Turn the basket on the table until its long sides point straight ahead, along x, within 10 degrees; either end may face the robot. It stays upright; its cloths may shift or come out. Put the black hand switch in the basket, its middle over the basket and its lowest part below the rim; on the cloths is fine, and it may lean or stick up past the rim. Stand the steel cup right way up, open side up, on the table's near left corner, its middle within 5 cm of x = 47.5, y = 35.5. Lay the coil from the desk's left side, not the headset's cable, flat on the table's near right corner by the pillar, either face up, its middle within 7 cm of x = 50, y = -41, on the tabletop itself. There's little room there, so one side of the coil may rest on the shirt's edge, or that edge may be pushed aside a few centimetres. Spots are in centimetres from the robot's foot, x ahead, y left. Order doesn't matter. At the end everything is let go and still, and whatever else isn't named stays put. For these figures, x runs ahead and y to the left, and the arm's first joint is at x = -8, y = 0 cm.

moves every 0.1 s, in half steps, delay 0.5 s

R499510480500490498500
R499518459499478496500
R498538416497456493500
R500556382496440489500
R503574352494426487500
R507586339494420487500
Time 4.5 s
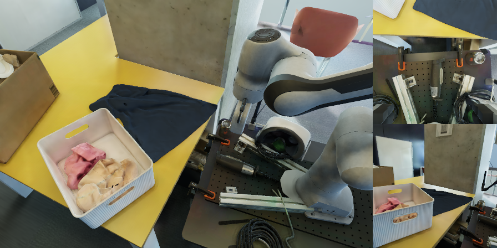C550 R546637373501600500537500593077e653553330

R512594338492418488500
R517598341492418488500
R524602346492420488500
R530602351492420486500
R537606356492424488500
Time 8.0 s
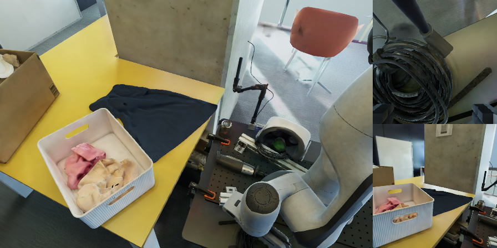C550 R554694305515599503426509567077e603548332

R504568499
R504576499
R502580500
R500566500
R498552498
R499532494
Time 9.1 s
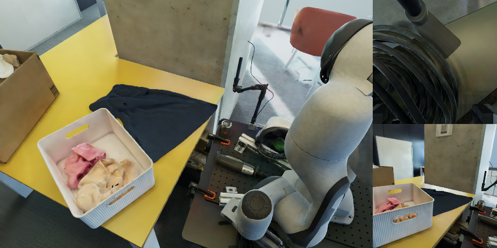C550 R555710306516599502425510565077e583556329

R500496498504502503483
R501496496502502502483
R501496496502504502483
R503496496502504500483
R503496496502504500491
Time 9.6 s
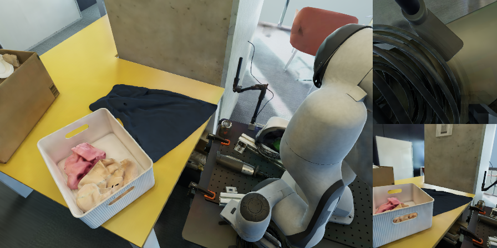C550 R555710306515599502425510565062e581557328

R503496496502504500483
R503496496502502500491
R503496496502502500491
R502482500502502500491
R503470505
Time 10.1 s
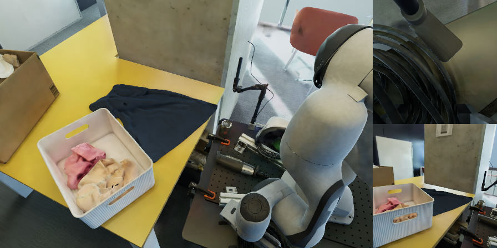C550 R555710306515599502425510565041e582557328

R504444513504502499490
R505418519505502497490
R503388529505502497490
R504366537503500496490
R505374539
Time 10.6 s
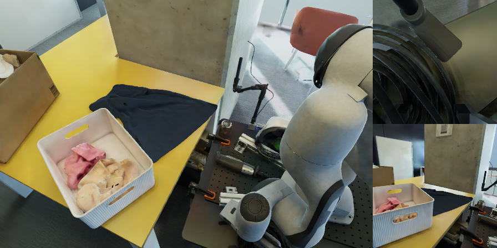C550 R555710306516599503425510566040e585555329

R514390539
R519426530
R523456520
R522476514
R519484509
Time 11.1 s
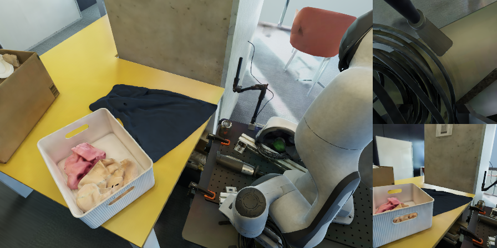C550 R553695309521598505427512567040e597550332

R517486507
R511484506
R509484506
R507484505
R507484505
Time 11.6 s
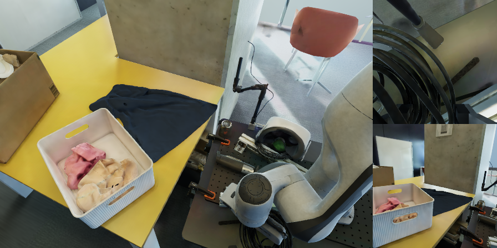C550 R554690311520598505426511567040e609547335

R507484505
R507484505
R507484505
R507484505
R506488503
R504492503
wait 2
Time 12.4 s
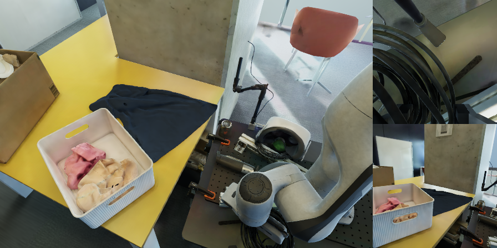C550 R555689311520598504426512566039e611546335

hold
hold
hold
R487490518500498498490
R471480538498494498490
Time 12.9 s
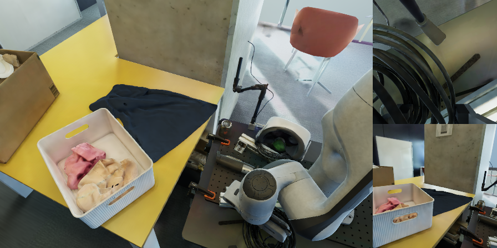C550 R555688312519598505426511566039e614546336

R446458576494488499490
R421440608492482501490
R405432640491478503490
R400430657493476503490
R404438668493476503490
R410448671496476501490
R417462675496474501490
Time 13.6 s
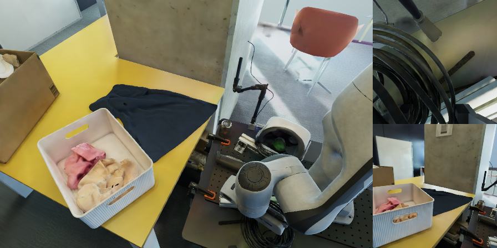C550 R550683322520598502422514561039e616546338

R421474679498474502490
R423492686498474500490
R427508690500476500490
R430520697500476498490
R431530701500476498490
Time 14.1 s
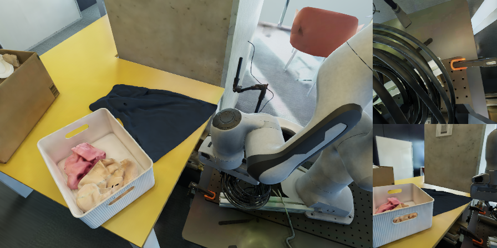C550 R536672349516599498414515549039e618545343

R430532705500476498490
R430534705500476498490
R430534705500478498490
R432536705500478498490
R436538706500478498490
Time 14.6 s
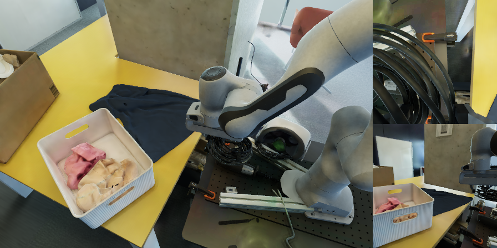C550 R526667382510599495407511534039e610547349

R440538707501478496490
R448542710503480496490
R451544713505480497490
R457548714507482495490
R463550713507482495490
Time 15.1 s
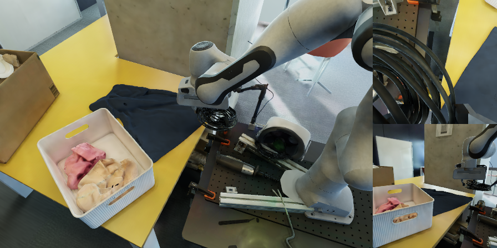C550 R517668420506600495402507517039e592553360

R467554714509482495490
R470556712511482496490
R473570702511484496490
R475584691511486496490
R477610646509490495490
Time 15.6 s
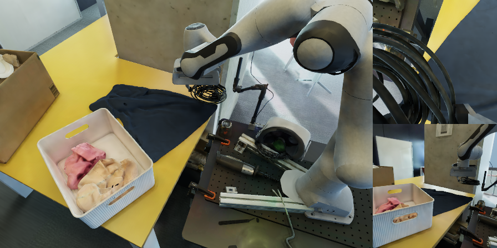C550 R512670452505600498400505505039e580564374

R479630608507492495490
R481640566505496493490
R481638539505496495490
R483626528505498495490
R486614524507498497490
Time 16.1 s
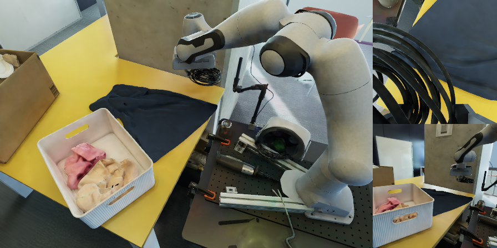C550 R511676486503600504400503496038e573582390

R492598523507500497490
R494586523507500497490
R496572522507500497490
R497562520507500497490
R497550518507500497490
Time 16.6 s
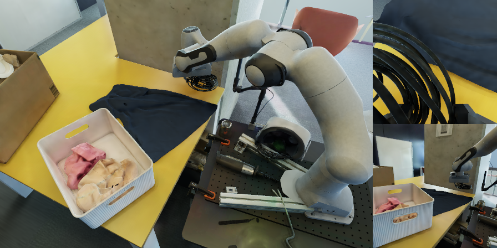C550 R509696491505600503400505494038e570597398

R497542518505502497490
R497536518
R497534516
R498534514
R500536512
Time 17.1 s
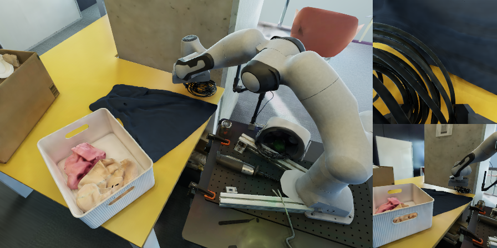C550 R509704492505600504400505493038e568603400

R500536512
R500536512
R500536512
R500536512
R500536512
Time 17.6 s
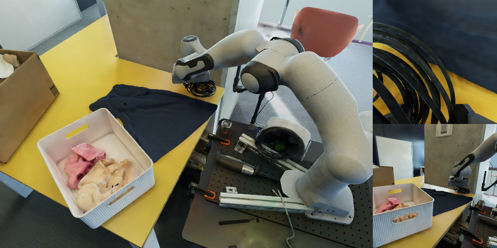C550 R508704492504600504400505493038e568605401

R500534512
R500526510
R501516508
R501504506
R501498506
R501498504
R504500503
R504500503
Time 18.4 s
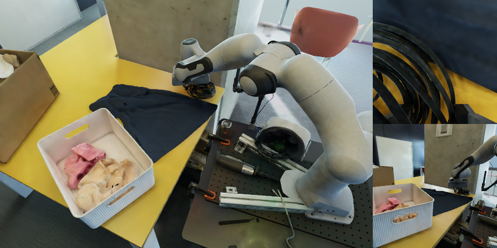C550 R508709493505600504400505493038e568608401

R504502503
R504502503
R504502501
R506502501
R506500501
R506500501
R506500501505500497532
R504500501505500497532
R506500501503500496524
R506502499
R508504499
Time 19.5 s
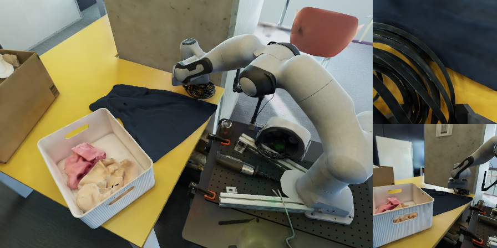C550 R508708494505600504400505494041e568608402

R509506497
R509506497
R509506497
R509488495
R509468493
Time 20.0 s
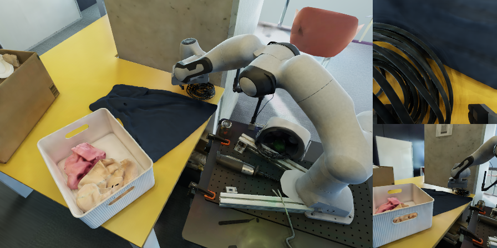C550 R507707494504600505400505493068e568608402

R511428486
R512394476
R522370443499494494500
R532364408495488493500
R547386358491480492500
R557412319487470492500
R568436295485464491500
R576452284485460491500
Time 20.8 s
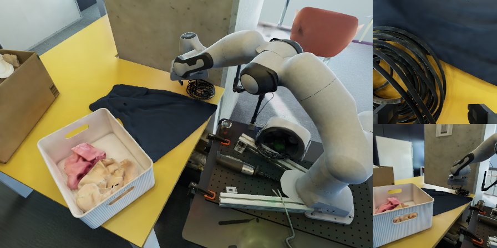C550 R506693495503600506400503493068e570598398

R582460283487458492500
R586466283489456494500
R591470286489454494500
R595476289491452494500
R601482292491450492500
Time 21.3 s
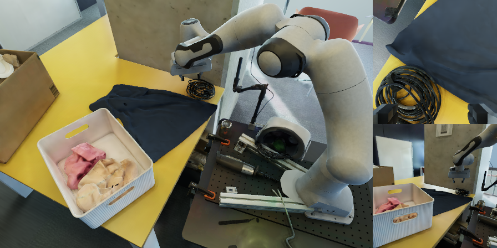C550 R509677473504600500402504479068e576578388

R602490294491450492500
R606498297491448492500
R609504302493446493500
R612510306493444493500
R616516309493444493500
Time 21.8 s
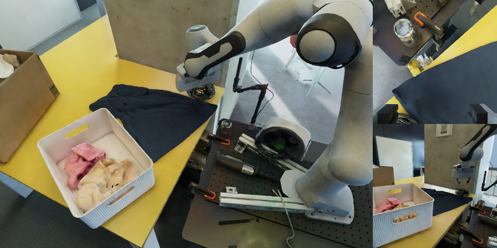C550 R518671439508599492411504454068e588559372

R618518311493442493500
R617520313493442493500
R614538331495448495500
R612554347497452495500
R599576385498466498500
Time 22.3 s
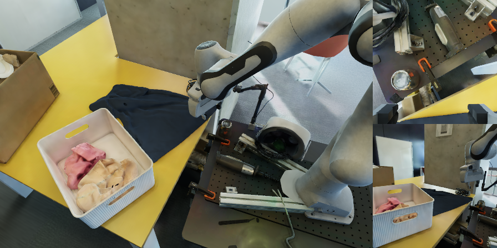C550 R531671406516598487429502430068e601550357

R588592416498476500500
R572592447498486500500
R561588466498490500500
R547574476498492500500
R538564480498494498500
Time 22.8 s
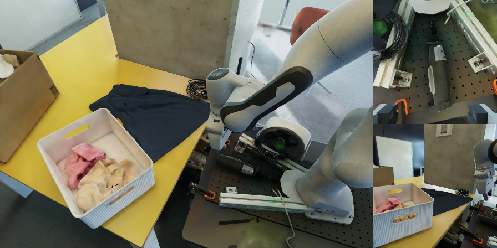C550 R546678378525596489453502412068e609546347

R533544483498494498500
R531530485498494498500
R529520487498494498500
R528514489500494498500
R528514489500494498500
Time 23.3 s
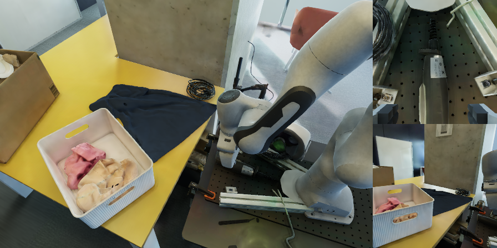C550 R552690372524597489456501410068e606547348

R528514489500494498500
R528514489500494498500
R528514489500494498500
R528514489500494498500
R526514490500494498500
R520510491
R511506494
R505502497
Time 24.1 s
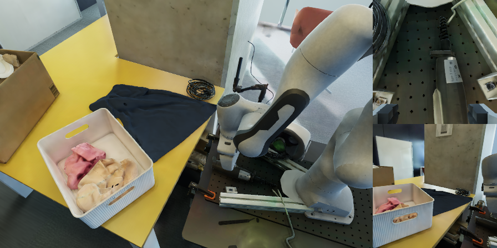C550 R553692372525596489456501410068e603548350

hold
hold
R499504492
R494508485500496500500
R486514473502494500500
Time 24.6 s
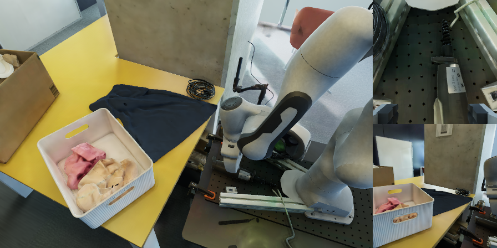C550 R556693371526596490458501409068e603548350

R482520462502492498500
R485538459502494498500
R490548462
R493544470
R501546480
R502540488
R501536492
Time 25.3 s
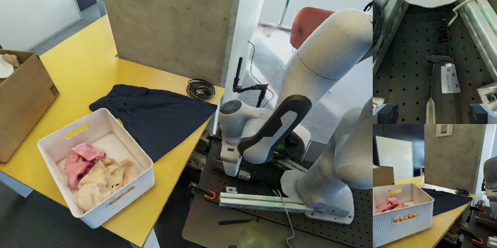C550 R554695367525596491463501407068e600548350

R501530494
R501526496
R498518498
R498518500
R498518500
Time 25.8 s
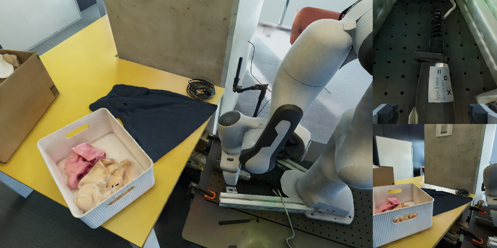C550 R555703363526596492464502407068e592551353

R498520500
R498518500
R498514500
R496508501
R494504501
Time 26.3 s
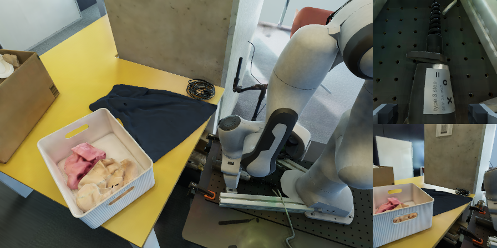C550 R555706363526596492464501407068e589553355

R492502501
R492502501
R492502501
R492502501
R494502501
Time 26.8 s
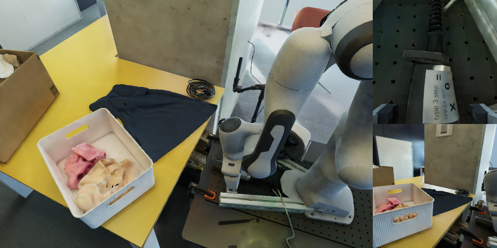C550 R556708363526596491464501407068e587554356

R496504501
R498504502
hold
hold
hold
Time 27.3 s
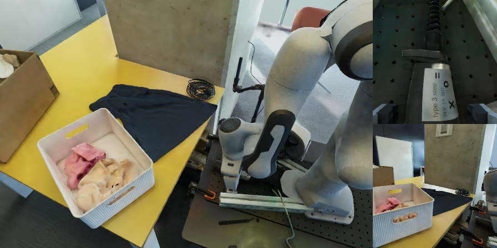C550 R555708363526596492462502407068e586554356

hold
hold
R500498500500498500493
R500498500500498500493
R500498500500498500486
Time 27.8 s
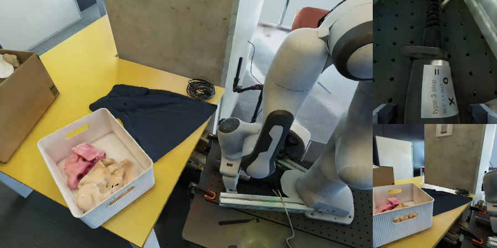C550 R555709363526596492462502408068e586555357

R500498500500500500486
R500498500500500500493
R500498500500500500486
R500498500500500500493
R500498500500500500493
R493492503500500500493
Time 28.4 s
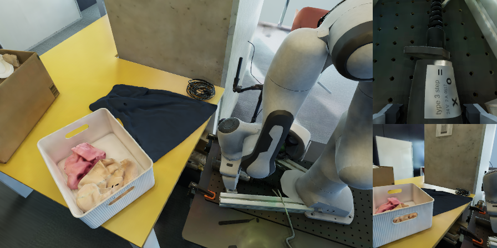C550 R555709363526596492462502407052e586555357

R487484506
R474466510
R465448514
R465412512
R468378509
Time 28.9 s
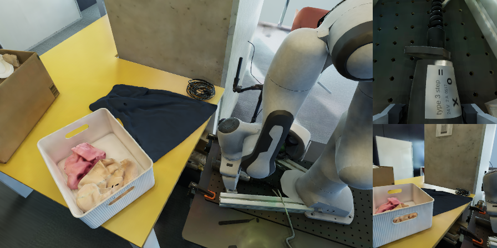C550 R555709363526596492462502407052e586555357

R475356504
R484344501
R492364499499498506490
R499388496499498506490
R505428493497498506490
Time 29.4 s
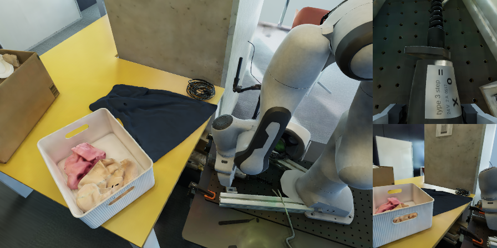C550 R549703365529596492462504408052e591553354

R508458491495498505490
R508478489495496503490
R510486490493496503490
R510488490493496503490
R510488490495498503490
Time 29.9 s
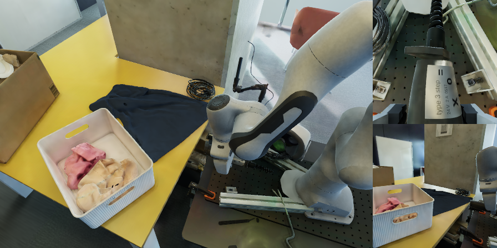C550 R546682367528596494461506408052e607547346

R510488490495498503490
R510488490495498503490
R510488490495498503490
R510488490495498503490
R510488490495498503490
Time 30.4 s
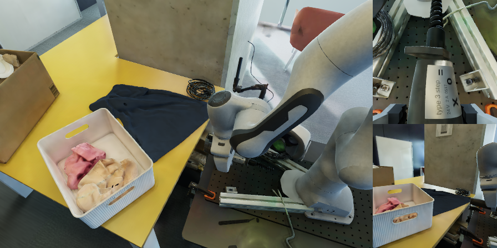C550 R545681367527596494462505408052e610546344

R510488490
R509486493
R508488499
R508490501
R506492503
R506494503
R506494503
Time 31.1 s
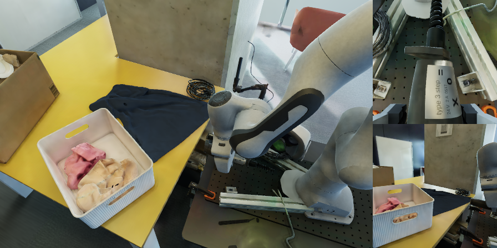C550 R546681365527596493463503407052e610546344

R506494503
R506494503
R506494503
R506494503
R506494503
R504496503
R502498502
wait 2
